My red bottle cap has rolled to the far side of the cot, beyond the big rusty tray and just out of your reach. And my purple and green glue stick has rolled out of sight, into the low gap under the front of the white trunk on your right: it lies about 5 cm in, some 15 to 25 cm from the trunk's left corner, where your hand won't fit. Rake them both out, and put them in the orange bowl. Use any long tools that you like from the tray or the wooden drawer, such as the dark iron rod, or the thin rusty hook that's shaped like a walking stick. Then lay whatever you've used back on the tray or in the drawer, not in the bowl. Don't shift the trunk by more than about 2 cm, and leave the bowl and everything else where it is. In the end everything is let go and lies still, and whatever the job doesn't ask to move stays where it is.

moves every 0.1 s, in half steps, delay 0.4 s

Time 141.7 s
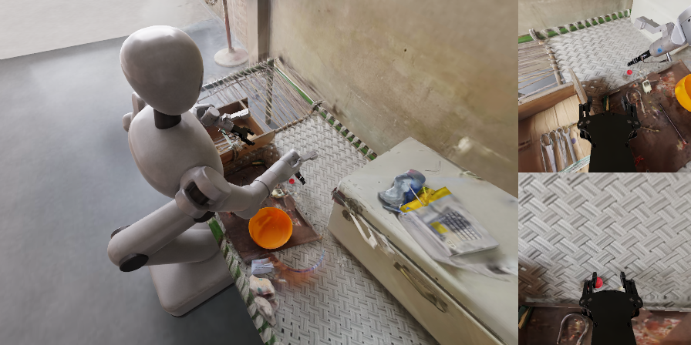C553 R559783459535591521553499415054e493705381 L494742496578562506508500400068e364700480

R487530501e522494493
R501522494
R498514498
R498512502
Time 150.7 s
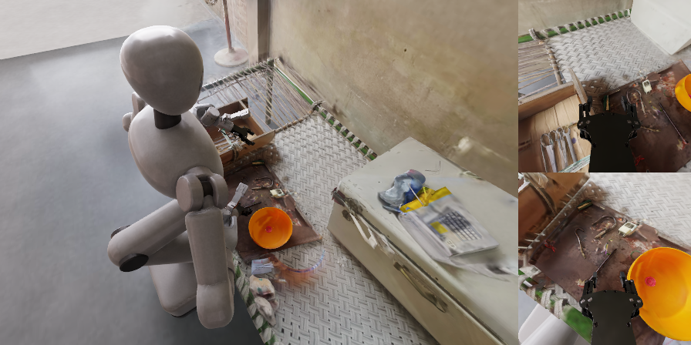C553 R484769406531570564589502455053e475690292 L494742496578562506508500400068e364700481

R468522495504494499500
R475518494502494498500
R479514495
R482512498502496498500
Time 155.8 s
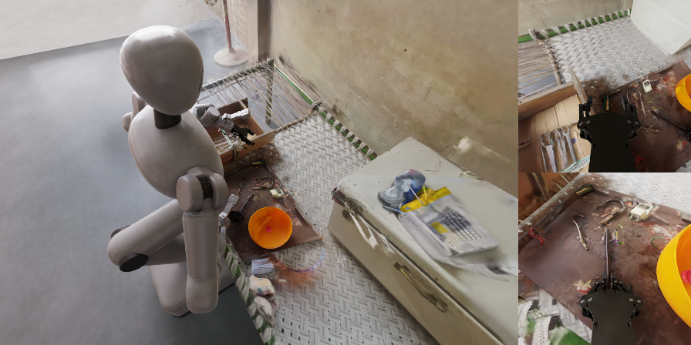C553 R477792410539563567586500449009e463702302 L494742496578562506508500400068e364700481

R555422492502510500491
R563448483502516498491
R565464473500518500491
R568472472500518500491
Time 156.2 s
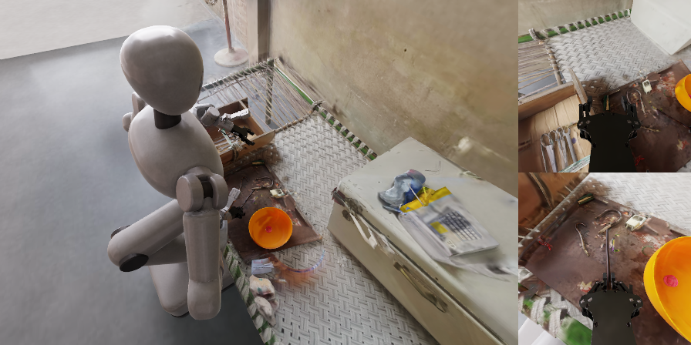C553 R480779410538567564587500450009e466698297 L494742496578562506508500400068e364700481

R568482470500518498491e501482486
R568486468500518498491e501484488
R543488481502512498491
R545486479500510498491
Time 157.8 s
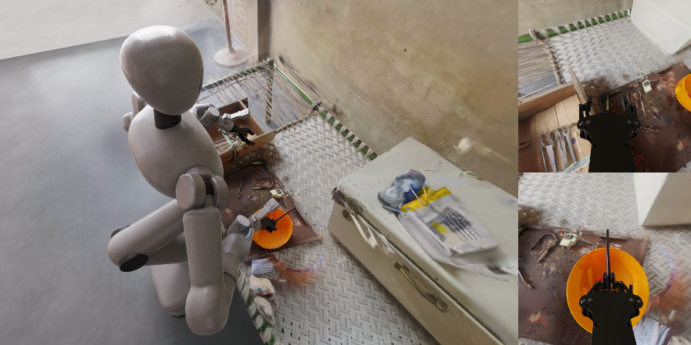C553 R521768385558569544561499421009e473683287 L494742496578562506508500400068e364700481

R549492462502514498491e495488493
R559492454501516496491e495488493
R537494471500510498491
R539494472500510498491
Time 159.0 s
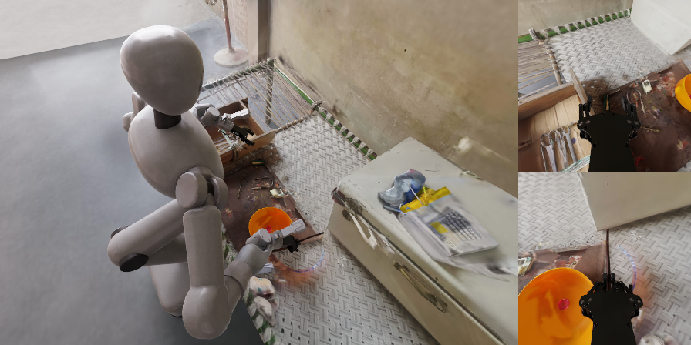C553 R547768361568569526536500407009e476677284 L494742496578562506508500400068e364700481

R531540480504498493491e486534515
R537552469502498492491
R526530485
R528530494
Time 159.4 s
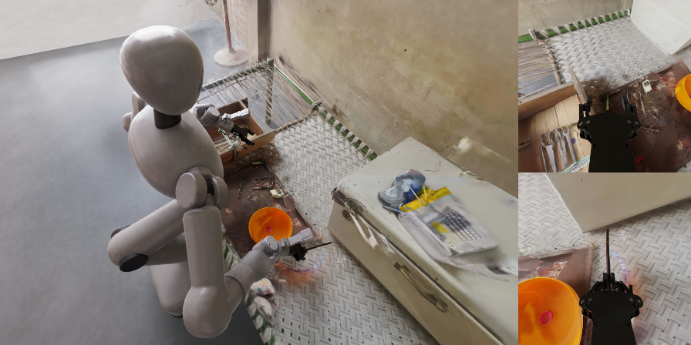C553 R554773353570568522531499405009e475679285 L494742496578562506508500400068e364700481

R535544499503498495491
R531538499503498495491
R540524513
R552520524
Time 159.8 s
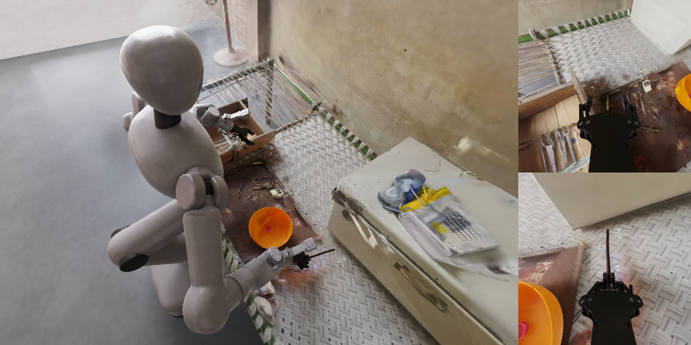C553 R559782348571566523532499405009e474684288 L494742496578562506508500400068e364700481

R559508531503502497491
R560494534
R540490525
R536490522501502496491
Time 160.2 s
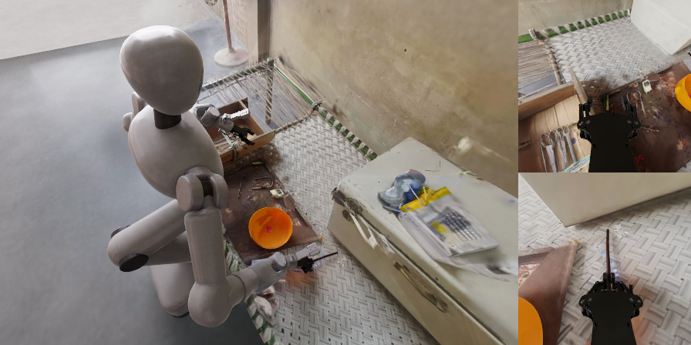C553 R565791347571566524533499406009e475691293 L494742496578562506508500400068e364700481

R534494522
R540490523
R525490516
R521492515
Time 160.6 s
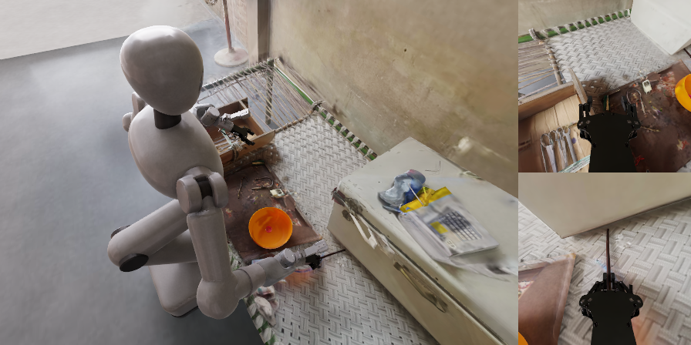C553 R574792351572565524531500405009e479696298 L494742496578562506508500400068e364700481

R521494517502500498491
R523492517e503514515
R519492516
R520492513
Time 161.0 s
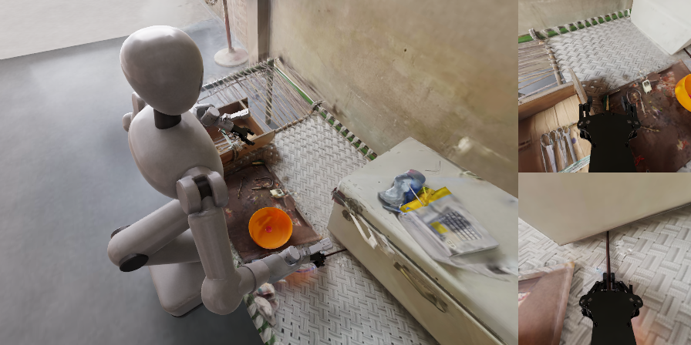C553 R579792353572565523530499405009e481698301 L494742496578562506508500400068e364700481

R522490511501502496491
R520490513
R514492511
R508494508
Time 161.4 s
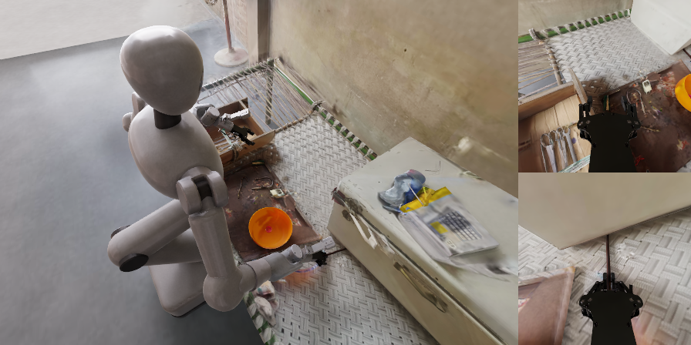C553 R582792355572565523530500405009e482700303 L494742496578562506508500400068e364700481

R505494507
R504494509
R504494509
R504494509
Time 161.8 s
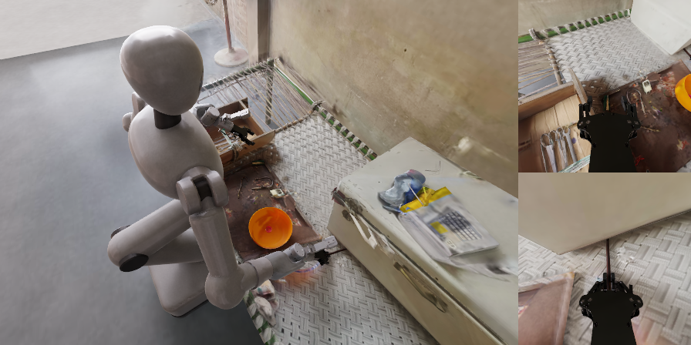C553 R584791355573565522529500404009e483701305 L494742496578562506508500400068e364700481

R503494505
R501496504
hold
hold
hold
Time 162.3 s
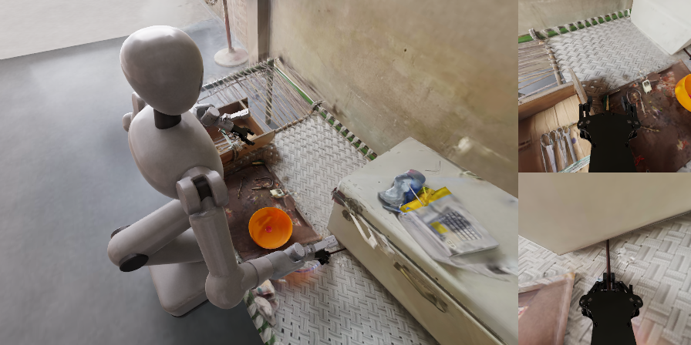C553 R585791356573564522529500404009e483701305 L494742496578562506508500400068e364700481

R518498504
R535498510
R534496505500510498491
R523496499500518498491
R515500497502522500491
R515498495502524500491
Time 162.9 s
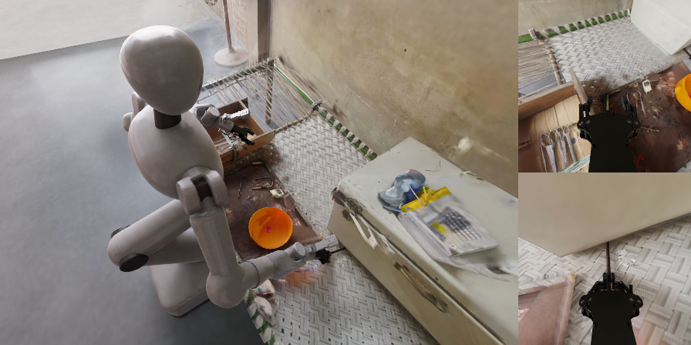C553 R586791357573564522529500404009e484701305 L494742496578562506508500400068e364700481

R515498495502524500491
R514498493500524500491
R516498491500524498491
R516498493502524498491
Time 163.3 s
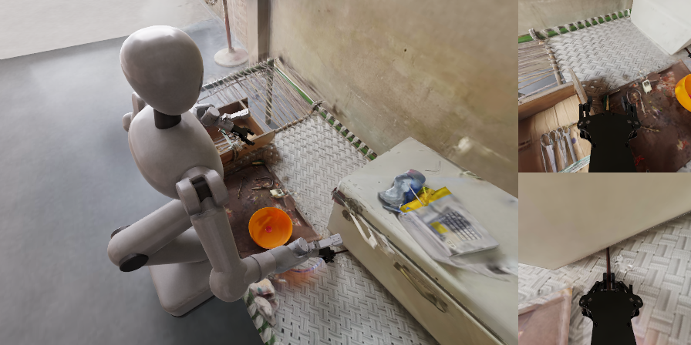C553 R591791357576564515519499402009e485704310 L494742496578562506508500400068e364700481

R516498493502524500491
R518498492502524500491
R516498491502526498491
R514498491502528498491
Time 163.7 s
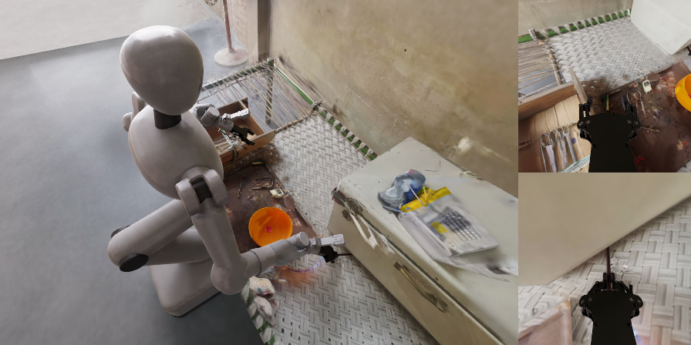C553 R594790355578563501503499400009e485708316 L494742496578562506508500400068e364700481

R510500492502528500491
R510498490502528500491
R508498490500530500491
R505498489500530498491
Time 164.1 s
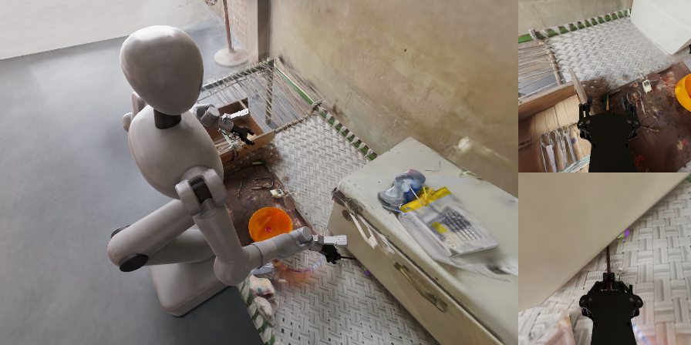C553 R597790352577563486482499402009e486711324 L494742496578562506508500400068e364700481

R502498490502528498491
R499500487502528500491
R493500486502528500491
R487500485502528500491
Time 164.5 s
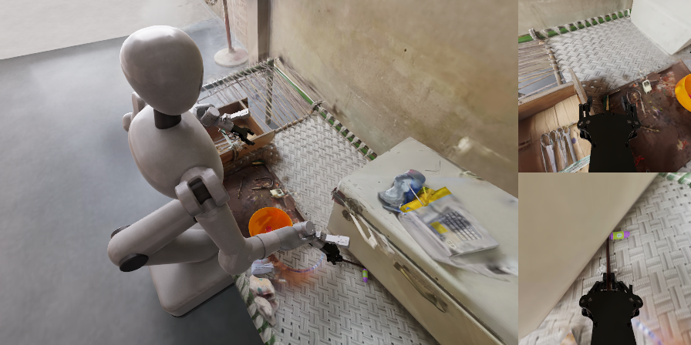C553 R598790350573563472465499406009e489713331 L494742496578562506508500400068e364700481

R482502482500528500491
R478502481500528500491
R472502479502524500491
R472500479502518500491e484508515
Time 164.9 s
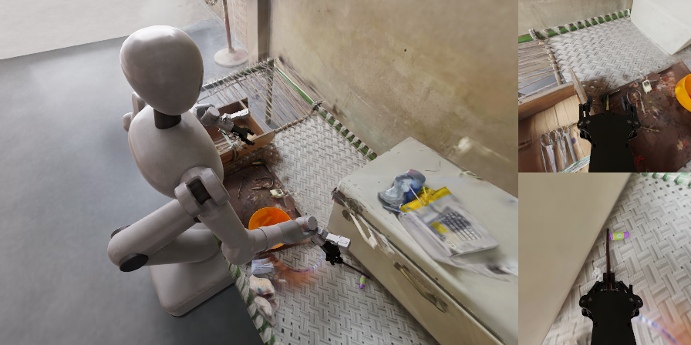C553 R597790347566562458447500415009e491714339 L494742496578562506508500400068e364700481

R475502482502514502491e483508513
R476508489502510502491
R482504488500506500491
R482504488
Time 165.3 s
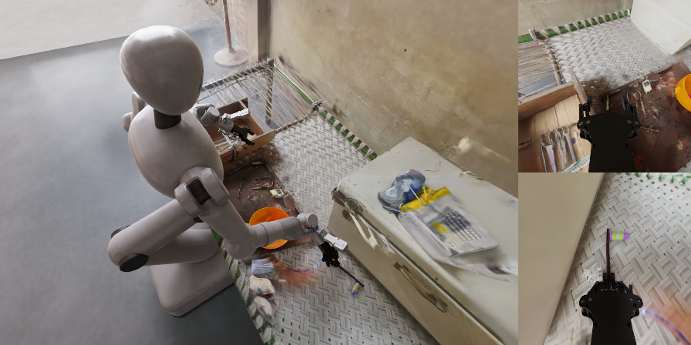C553 R592789343556562445430500428009e491714344 L494742496578562506508500400068e364700481

R484502488500504500491
R484502488500506502491
R486502491
R485502493500504500491e484506509
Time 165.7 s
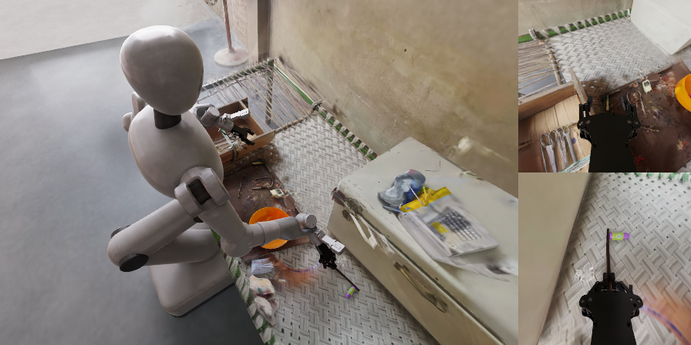C553 R589790341553563443426500432009e489715345 L494742496578562506508500400068e364700481

R489504494e485506511
R494506499
hold
hold
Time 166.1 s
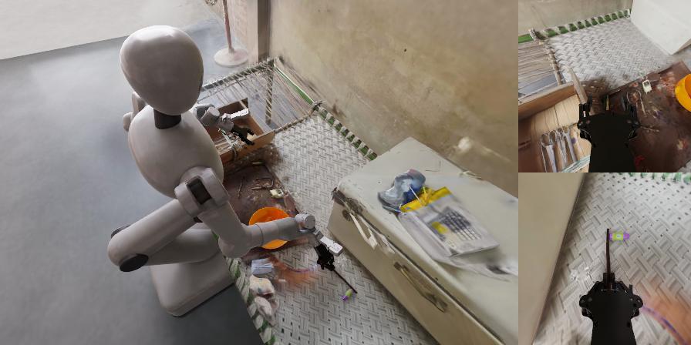C553 R586790338551562441424500435009e487716345 L494742496578562506508500400068e364700481

hold
R494462517
R488424536
R472430545502484500491
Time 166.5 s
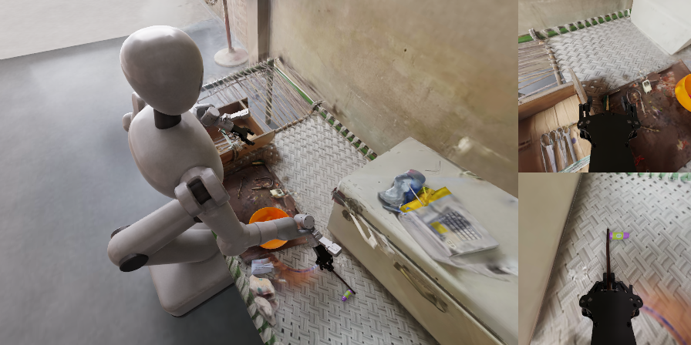C553 R585790338550563440424500436009e485717346 L494742496578562506508500400068e364700481

R452458541503472503491e416516471
R448482521503478505491e422512481
R446484523503480505491
R443476526503474505491
R445480527501474504491
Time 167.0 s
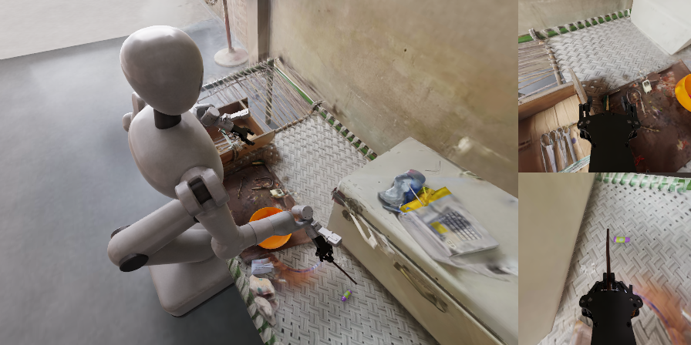C553 R583778345553563443426500432009e481718344 L494742496578562506508500400068e364700481

R443482526502476502491e431494477
R440478532503474505491e427492480
R441484528503478505491
R445484529503476503491
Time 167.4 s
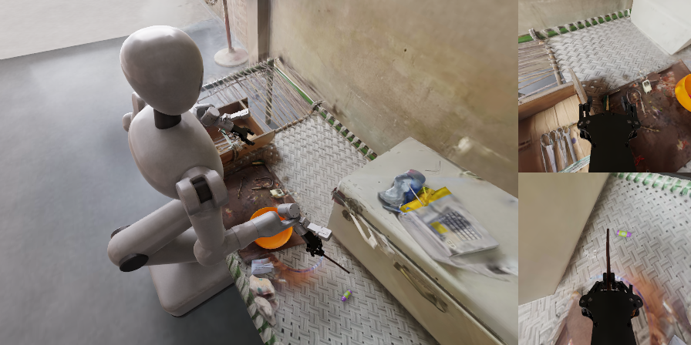C553 R571773351561566455441499419009e465719337 L494742496578562506508500400068e364700481

R440486538503472505491
R448490532501476504491
R449494536500474502491e459480471
R444492543500468502491e458476466
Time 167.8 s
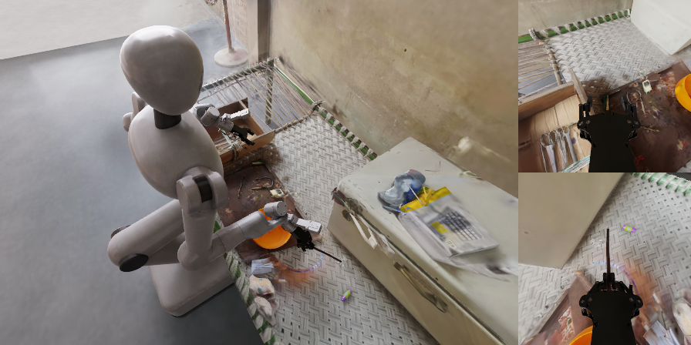C553 R562769356565568466454500411009e454718332 L494742496578562506508500400068e364700481

R452498532502476502491
R456500531500478502491
R452500543498472500491
R457502538500476500491
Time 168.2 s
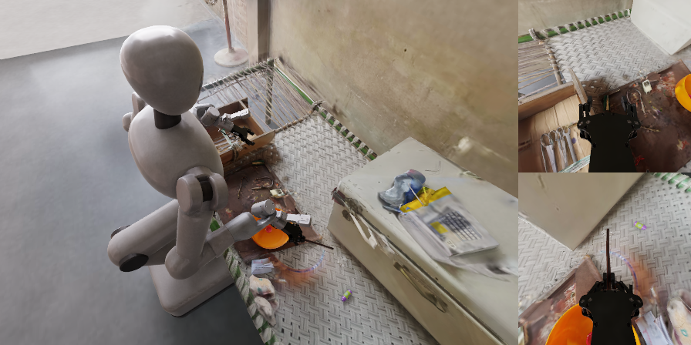C553 R551766365570569482475500403009e445713324 L494742496578562506508500400068e364700481

R457502536500476502491
R451500547500470500491
R457502538500476502491
R455504535500476502491
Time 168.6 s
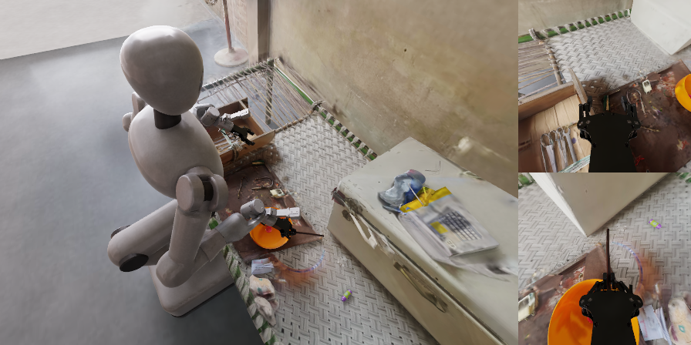C553 R542765372572569494492500400009e441709318 L494742496578562506508500400068e364700481

R453500547500470500491
R457502538500476502491
R457500536500476500491
R451500547500470500491
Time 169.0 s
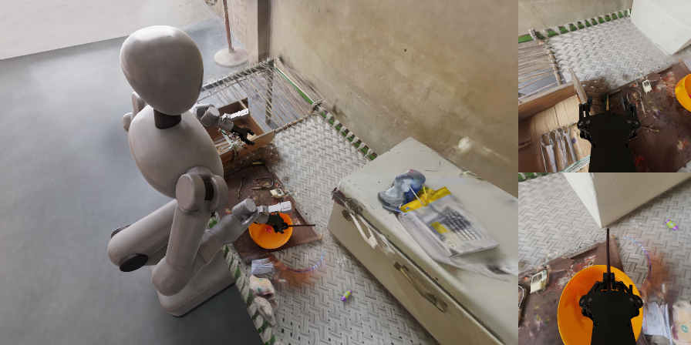C553 R535766379572569505508500400009e441706312 L494742496578562506508500400068e364700481

R457504538500476502491
R455502535500476500491e503490486
R446502541500470500491
R452506531500476502491
